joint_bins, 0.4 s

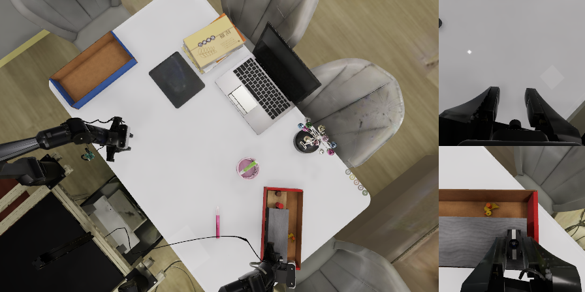R joints -25 121 -103 -8 43 26, 478 -528 104, 39 -30 -87, -66 -75 -3, 19. L joints -15 98 -62 -19 44 43, 331 158 88, 27 -30 -92, -75 -66 0, 32. Camera 533 -142 1063, 6 7 -100, 77 -64 0

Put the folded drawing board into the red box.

128 132 143 124 109 133 0 128 128 128 128 128 128 92
